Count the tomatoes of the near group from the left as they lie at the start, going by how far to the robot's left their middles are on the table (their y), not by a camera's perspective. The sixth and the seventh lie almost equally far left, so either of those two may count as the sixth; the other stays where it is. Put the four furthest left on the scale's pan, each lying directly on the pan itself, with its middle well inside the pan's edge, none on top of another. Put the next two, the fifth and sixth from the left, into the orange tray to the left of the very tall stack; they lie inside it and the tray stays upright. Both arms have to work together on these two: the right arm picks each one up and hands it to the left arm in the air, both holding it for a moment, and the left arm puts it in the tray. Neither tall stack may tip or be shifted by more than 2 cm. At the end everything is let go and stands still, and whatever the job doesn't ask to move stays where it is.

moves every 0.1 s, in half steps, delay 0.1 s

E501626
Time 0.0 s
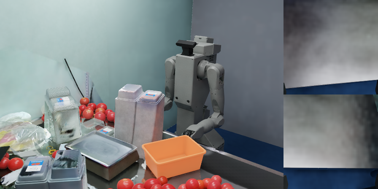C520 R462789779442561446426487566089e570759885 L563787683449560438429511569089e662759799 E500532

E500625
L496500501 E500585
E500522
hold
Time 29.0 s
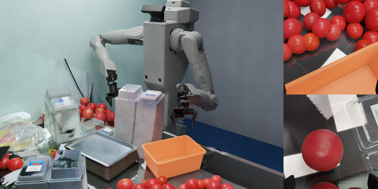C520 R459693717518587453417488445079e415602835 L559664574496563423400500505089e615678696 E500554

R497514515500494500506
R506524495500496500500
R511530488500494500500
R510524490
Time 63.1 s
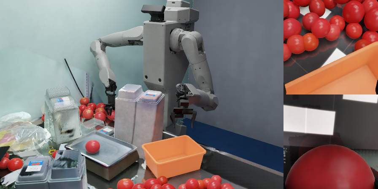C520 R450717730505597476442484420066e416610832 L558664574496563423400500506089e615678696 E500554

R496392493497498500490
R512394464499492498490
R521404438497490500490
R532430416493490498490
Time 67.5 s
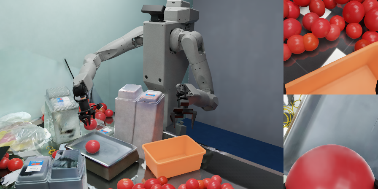C520 R431686623530593477481482403066e418623744 L558664574496563423400500505089e615678696 E500554

R550482451497492497490
R551482442497492497490e537506444
R544482456496494498490e528506461
R552486457497494497490
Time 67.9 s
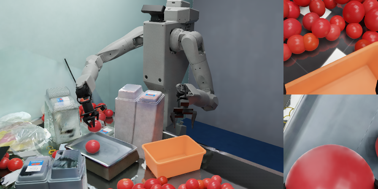C520 R439684614532592477485481403066e422624735 L558664574496563423400500505089e615678696 E500554

R554498455499494496490
R555498447497494497490
R545488457496494498490
R537508469496494498490
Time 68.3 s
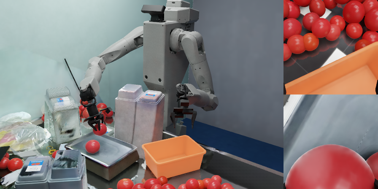C520 R447686607534592478488481402066e428626727 L558664574496563423400500505089e615678696 E500554

R521528478
R509544485500498500490
R510538490
R509518492
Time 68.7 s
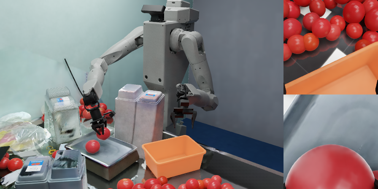C520 R451690603534591478491480403066e433627723 L558664574496563423400500505089e615678696 E500554

R513510494
R506502492
R502508493
R502512499
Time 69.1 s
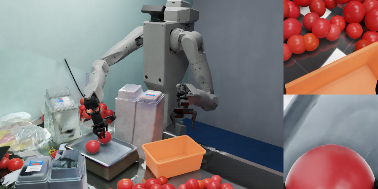C520 R452696602535591478491480402066e435629721 L558664574496563423400500505089e615678696 E500554

R504510499
R503502497
R503500495
R506504495
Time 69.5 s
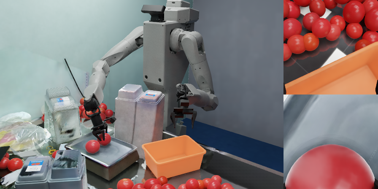C520 R452699603534592479491481402066e436630721 L558664574496563423400500505089e615678696 E500554

R505506496
R505504496499498498525
R505498496497500497525
R503496497499500498518
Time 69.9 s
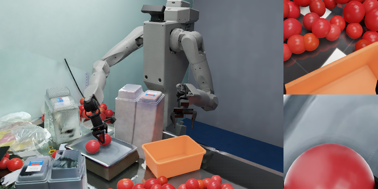C520 R452700602535591478492480402072e437630720 L558664574496563423400500505089e615678696 E500554

hold
hold
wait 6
R495486504
R489472506
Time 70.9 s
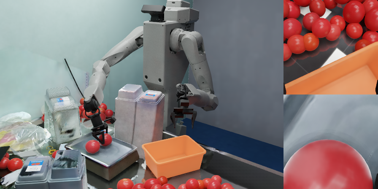C520 R452700602535591478492479403089e437630720 L558664574496563423400500505089e615678696 E500554

R486454509
R478446511
R472424507500504500500
R474410506500506500500
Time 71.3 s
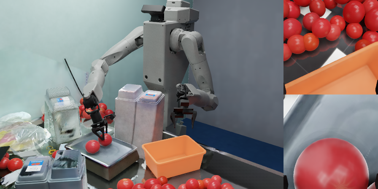C520 R452695604536591478492480402089e434629723 L558664574496563423400500505089e615678696 E500554

R464400519500510500500
R450398534501512502500
R427410556501514502500
R411422565501516502500
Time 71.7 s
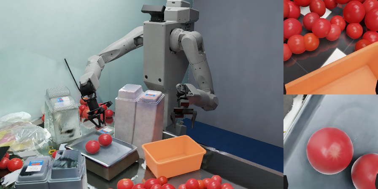C520 R446675608536591477486481403089e425622729 L559664574496563423400500505089e615678696 E500554

R416444564503516500500e454486569
R429458556503514500500e467492558
R444468549503512500500
R472484536503506500500
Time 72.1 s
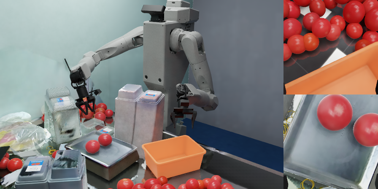C520 R430662619533591474475481405089e416618741 L558664574496563423400500505089e615678696 E500554

R467482535503508500500
R460474543503510500500
R454466551502512499500
R455476540500510500500
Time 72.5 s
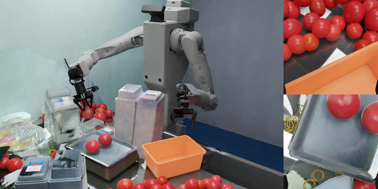C520 R425659626532591474471483406089e413617748 L558664574496563423400500505089e615678696 E500554

R463484546501510502500
R472486560503510500500
R475482570504510499500
R475490552503510500500
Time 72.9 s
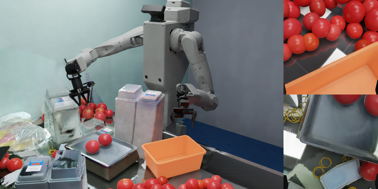C520 R419655633530591472465484408089e409616756 L558664574496563423400500505089e615678696 E500554

R478494555501512502500
R492498566503512500500
R504502580503510497500
R493504558502508499500
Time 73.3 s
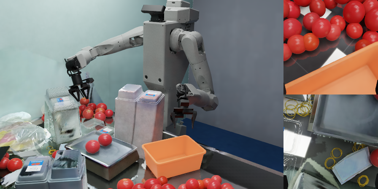C520 R417653646529592472458485410089e406615769 L558664574496563423400500505089e615678696 E500554

R497510557503510500500
R508512560503512500500
R526512572502510499500
R512514555503508500500
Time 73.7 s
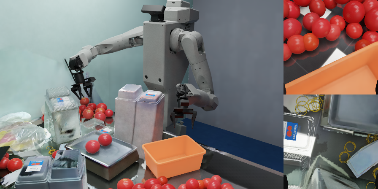C520 R418655658527592471452487413089e405615781 L558664574496563423400500505089e615678696 E500554

R510518556506510501500
R522518557503512500500
R539520566502512499500
R523520553504508499500e508506550
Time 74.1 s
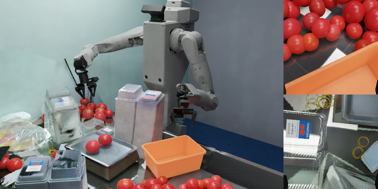C520 R422658668525592470446487417089e406615792 L558664574496563423400500505089e615678696 E500554

R518524553504508499500e510506549
R522524555503512500500
R536528569503512497500
R521522553504508499500
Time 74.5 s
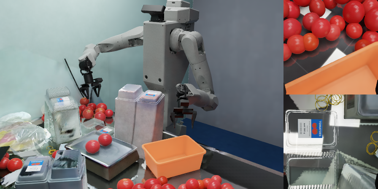C520 R427662678523592469440489421089e407615802 L558664574496563423400500505089e615678696 E500554

R513522554503508500500
R517520556503510500500
R525522570504512499500
R513524557504510499500
